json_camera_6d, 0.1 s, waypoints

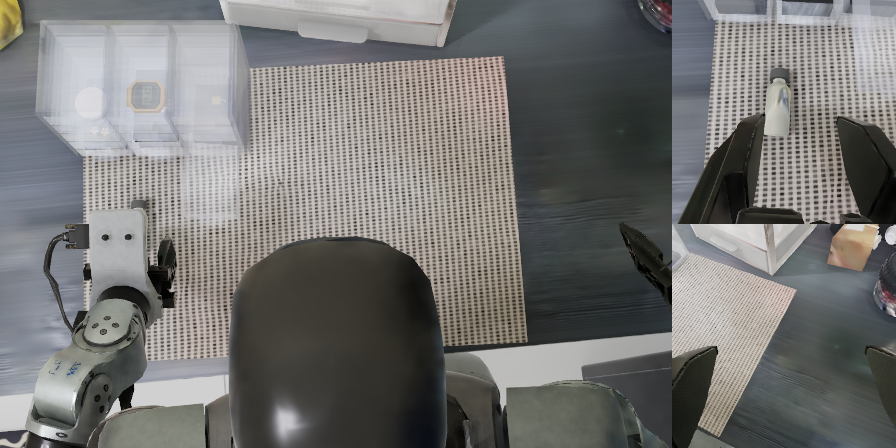R 277 -12 816, -39 -60 70, 89 -44 12, 82. L -192 21 998, 1 -52 85, 100 0 -1, 41. Camera 1043, 0 -18 -98
{"right": {"position": [0.277, -0.012, 0.816], "rotation": [-0.235, -0.668, -0.706, 0.890, -0.440, 0.120], "gripper": 0.082}, "left": {"position": [-0.192, 0.021, 0.998], "rotation": [-0.003, -0.852, -0.524, 1.000, 0.003, -0.009], "gripper": 0.041}}

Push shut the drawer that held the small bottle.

{"right": {"position": [0.277, -0.012, 0.816], "rotation": [-0.236, -0.667, -0.706, 0.890, -0.440, 0.119], "gripper": 0.082}, "left": {"position": [-0.162, 0.027, 0.995], "rotation": [0.004, -0.794, -0.608, 1.000, 0.010, -0.007], "gripper": 0.042}}
